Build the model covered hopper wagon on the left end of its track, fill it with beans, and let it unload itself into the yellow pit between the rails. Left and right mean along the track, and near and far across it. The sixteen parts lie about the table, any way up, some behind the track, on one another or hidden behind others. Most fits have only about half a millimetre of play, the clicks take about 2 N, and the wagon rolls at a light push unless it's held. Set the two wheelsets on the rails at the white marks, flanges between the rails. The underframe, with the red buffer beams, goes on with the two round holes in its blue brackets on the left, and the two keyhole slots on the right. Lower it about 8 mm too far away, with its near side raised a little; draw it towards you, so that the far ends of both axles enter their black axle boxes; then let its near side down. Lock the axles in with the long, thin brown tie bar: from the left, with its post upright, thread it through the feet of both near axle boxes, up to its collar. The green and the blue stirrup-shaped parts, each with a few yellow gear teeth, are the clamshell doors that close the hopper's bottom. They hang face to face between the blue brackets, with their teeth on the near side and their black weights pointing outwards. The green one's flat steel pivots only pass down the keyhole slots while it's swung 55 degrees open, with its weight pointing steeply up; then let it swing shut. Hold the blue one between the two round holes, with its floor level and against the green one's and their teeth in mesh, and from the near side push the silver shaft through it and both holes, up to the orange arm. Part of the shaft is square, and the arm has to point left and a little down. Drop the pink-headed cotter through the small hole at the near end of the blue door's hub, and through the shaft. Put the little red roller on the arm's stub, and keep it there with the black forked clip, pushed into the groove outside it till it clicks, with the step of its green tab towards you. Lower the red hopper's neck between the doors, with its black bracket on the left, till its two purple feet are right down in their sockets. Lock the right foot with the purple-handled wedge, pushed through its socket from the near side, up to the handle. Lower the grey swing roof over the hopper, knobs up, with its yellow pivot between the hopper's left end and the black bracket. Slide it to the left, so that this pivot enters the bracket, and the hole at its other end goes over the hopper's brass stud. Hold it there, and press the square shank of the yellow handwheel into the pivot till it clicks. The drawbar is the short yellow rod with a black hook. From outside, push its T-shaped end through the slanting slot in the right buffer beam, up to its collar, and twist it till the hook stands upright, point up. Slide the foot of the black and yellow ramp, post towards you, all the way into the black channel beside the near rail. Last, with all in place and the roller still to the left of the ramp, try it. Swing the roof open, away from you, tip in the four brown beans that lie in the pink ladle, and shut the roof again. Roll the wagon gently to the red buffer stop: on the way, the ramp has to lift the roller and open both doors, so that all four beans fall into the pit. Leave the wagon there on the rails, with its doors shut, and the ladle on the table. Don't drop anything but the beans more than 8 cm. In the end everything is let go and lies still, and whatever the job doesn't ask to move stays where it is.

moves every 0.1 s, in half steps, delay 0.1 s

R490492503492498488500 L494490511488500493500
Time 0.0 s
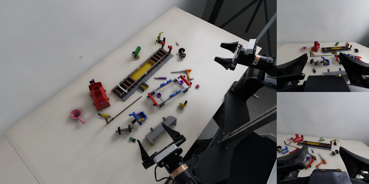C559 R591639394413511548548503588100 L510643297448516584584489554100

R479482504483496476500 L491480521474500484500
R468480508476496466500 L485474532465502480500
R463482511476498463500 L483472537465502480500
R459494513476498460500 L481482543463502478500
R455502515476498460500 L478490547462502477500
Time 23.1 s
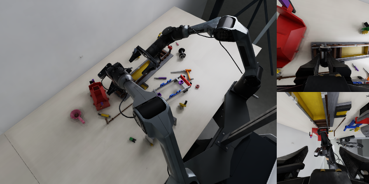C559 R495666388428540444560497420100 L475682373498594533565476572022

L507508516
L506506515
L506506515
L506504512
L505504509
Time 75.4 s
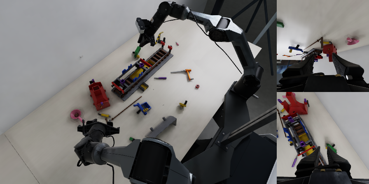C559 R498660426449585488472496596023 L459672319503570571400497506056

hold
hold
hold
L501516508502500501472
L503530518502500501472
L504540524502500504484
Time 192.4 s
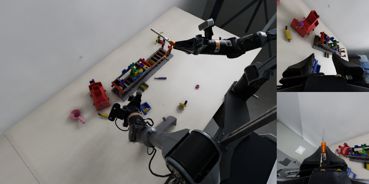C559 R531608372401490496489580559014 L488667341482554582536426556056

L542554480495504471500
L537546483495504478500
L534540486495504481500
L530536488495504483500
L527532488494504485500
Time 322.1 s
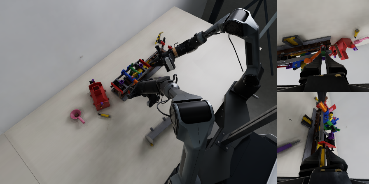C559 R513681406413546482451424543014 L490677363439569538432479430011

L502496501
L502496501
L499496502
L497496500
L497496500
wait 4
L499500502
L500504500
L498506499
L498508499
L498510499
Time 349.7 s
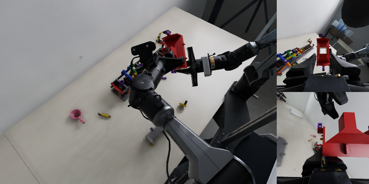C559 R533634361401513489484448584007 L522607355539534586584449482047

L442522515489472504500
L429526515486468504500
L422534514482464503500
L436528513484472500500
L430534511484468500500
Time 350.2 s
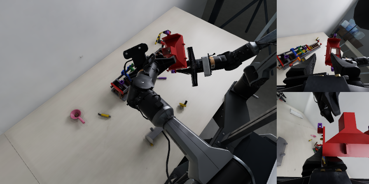C559 R533634361401513489484448584007 L511613356522544587586449505047

L424538508483466502500
L434532509488470503500
L427532505488466503500
L419534502488464503500
L432528502490468503500
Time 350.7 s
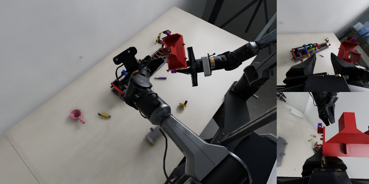C559 R533634361401513489484448584007 L500620355504554584583452527047

L426530500490466503500
L418532496491462505500
L430526498493468505500
L424528493495466506500
L419532489495462506500
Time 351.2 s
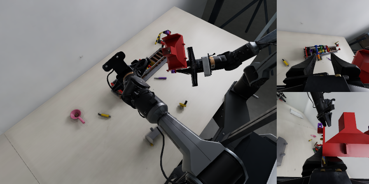C559 R533634361401513489484448584007 L488624354487559580577455546047

L431528491496468505500
L425528488499464507500
L419528486501462511500
L431522491503468510500
L431530491504470508500
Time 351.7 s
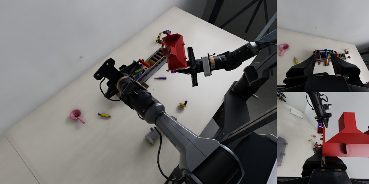C559 R533634361401513489484448584007 L474630350464560572564460565047

L429540489505468509500
L444534493505476509500
L452538500509480507500
L456540503514484508500
L470544509521488506500
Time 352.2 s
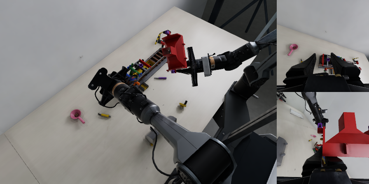C559 R533634361401513489484448584007 L465638348451556567555460574047

L480538512521492506500
L495526516520500501500
L519524528522514497500
L538528536527522491500
L554544535524526483500
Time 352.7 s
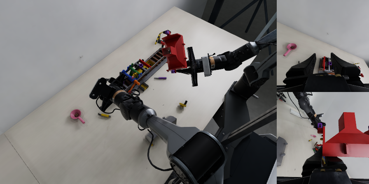C559 R533634361401513489484448584007 L464645349449549571552452571047

L562556532517526478500
L560558525512524476500
L561562520507522475500
L564564516505522471500
L561558513504520473500
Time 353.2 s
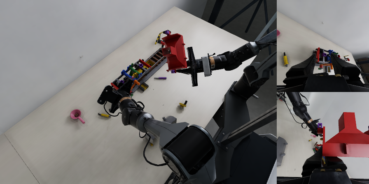C559 R533634361401513489484448584007 L474656353467548581552438559047

L562560509504520470500
L562558506501520470500
L559554503500518472500
L543536504501514480500
L536532503501510483500
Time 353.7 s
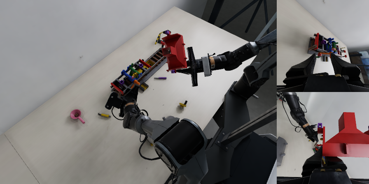C559 R533634361401513489484448584007 L485667353485553583545429554047

L533530501500510484500
L531530499500508484500
L528528500498508486500
L526524500499508489500
L523520500500508490500
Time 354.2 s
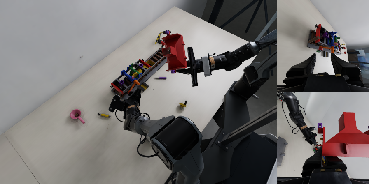C559 R533634361401513489484448584007 L490672352493556583540426554047

L522520502500506490500
L522518502500506490500
L522518502500506490500
L519516502501506493500
L516512502502506494500
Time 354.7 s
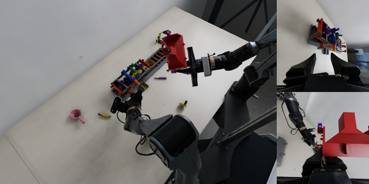C559 R533634361401513489484448584007 L492675351497557582538425554047

L513508503501504496500
L510504503
L510504503
L510504503
L507504503
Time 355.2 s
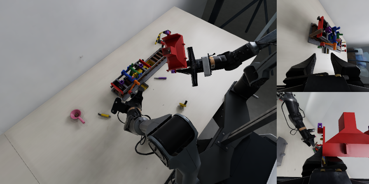C559 R533634361401513489484448584007 L493676351498557582537424554047

L507504503
L506502502
hold
hold
hold
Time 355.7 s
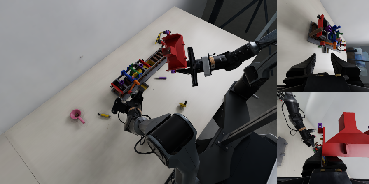C559 R533634361401513489484448584007 L493676351499557582537424553047

R487470497511496509494
R475440493523492519494
R462426487536490519494
R453424485544488515494
R452442487548490507494
R451458491549492503494
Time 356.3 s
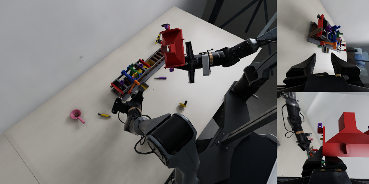C559 R527623358402507484484430570007 L494676351499557582537424553047

R451474497550494499494
R450484501549496496494
R451490507549498493494
R451492510549498493494
R453498514547500492494
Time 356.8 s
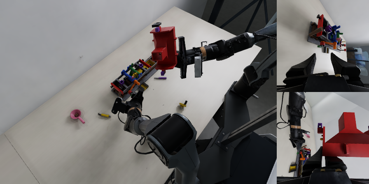C559 R519619357402513483480412544007 L494676351499557582537424553047

R454504519549500490494
R456512523550502489494
R456518529548502487494
R458522533547502486494
R458524536545504485494
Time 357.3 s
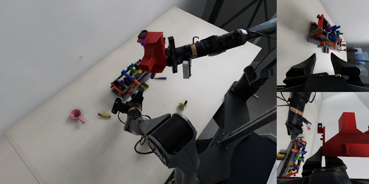C559 R510622360404526488473404512007 L494676351499557582537424553047

R462520538547504486494
R463516540547504486494
R463514542544504487494
R465514544544506487494
R467512548544506487494
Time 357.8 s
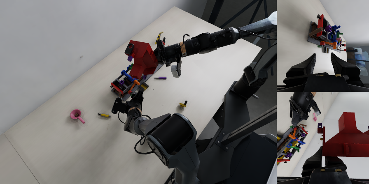C559 R503627366408539499462410478007 L494676351499557582537424553047

R470512550546506488494
R473508553543508488494
R475504554542508490494
R476502555543508488494
R478502557544508487494
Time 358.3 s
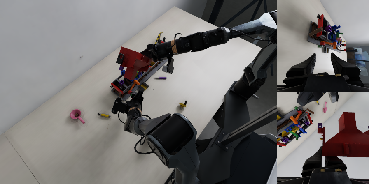C559 R497630375412545514455425451007 L494676351499557582537424553047

R480506561545510485494
R483512563545510482494
R487516564543510481494
R490516564545510479494
R493516566543512478494
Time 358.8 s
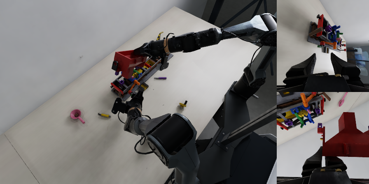C559 R494634384417549528446447434007 L494676351499557582537424553047

R495516570543512478494
R498516570544514477494
R501516570544514477494
R504518565539512477494
R506518556533510478494
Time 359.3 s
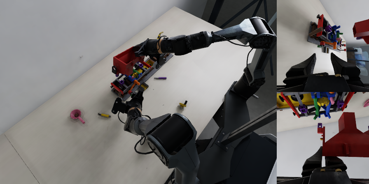C559 R494640395428551548437481425007 L494676351499557582537424553047

R505516548527510483494
R506508538520510488494
R505506529513508493494
R506506525510508497494
R504506521508506499494
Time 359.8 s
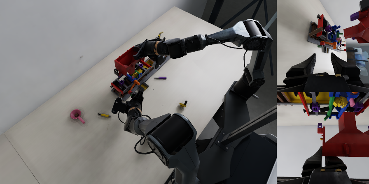C559 R494644400433551554435495424007 L494676351499557582537424553047

R504512521507506498494
R507518521505508497494
R507520521505508497494
R508514519504508498494
R508508519503508500494
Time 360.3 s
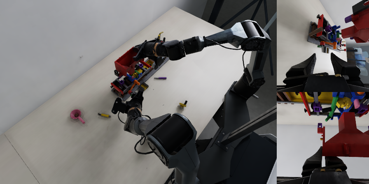C559 R494646401434550556435498424007 L494676351499557582537424553047

R507504516503508500494
R507502516503508500494
R507502516503506500494
R507502516503506500494
R506502515
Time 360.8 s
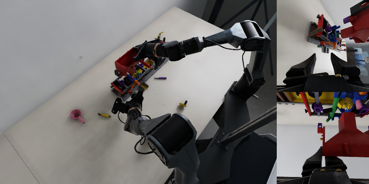C559 R494646401434550557434499425007 L494676351499557582537424553047

R504500511
R502500507
hold
hold
hold
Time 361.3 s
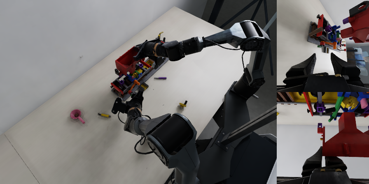C559 R495646403436549558433499426007 L494676351499557582537424553047

R498506499
R498510499
R498514499
R500516497
R498518496
R498516496
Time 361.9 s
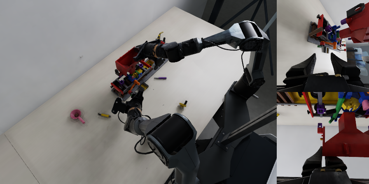C559 R495649403436549559432500427007 L494676351499557582537424553047

R498518496
R497518495
R495516493
R495518493
R495518493497496500494
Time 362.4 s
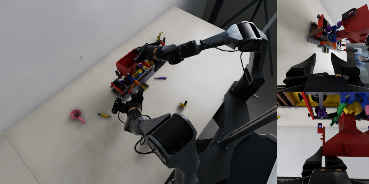C559 R495652404437549560431500427007 L494676351499557582537424553047

R496516492
R498518493
R497520495
R497518495
R497520495
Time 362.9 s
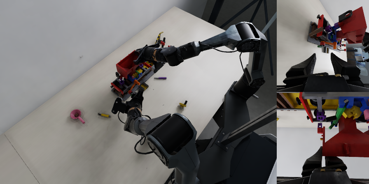C559 R495654403436549559432499427007 L494676351499557582537424553047

R498524496
R498524496498496496494
R498522496498496496494
R499520494498496496494
R499518494
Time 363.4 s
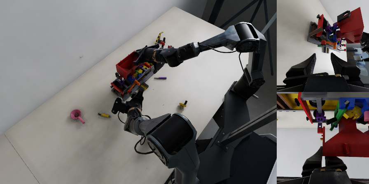C559 R495655403436549559432498427007 L494676351499557582537424553047

R499516494
R499514494
R499512494
R499508494
hold
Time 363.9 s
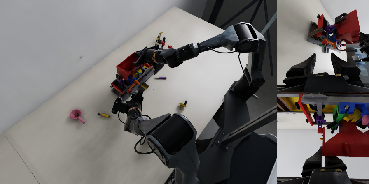C559 R495658403436550558433499426007 L494676351499557582537424553047

R500496497
R498492499
R498492499
R498492499
R498492499
R498494499
R498494499
R498494499
R498494499
R500494500
R500494500
R500496500
R500496500
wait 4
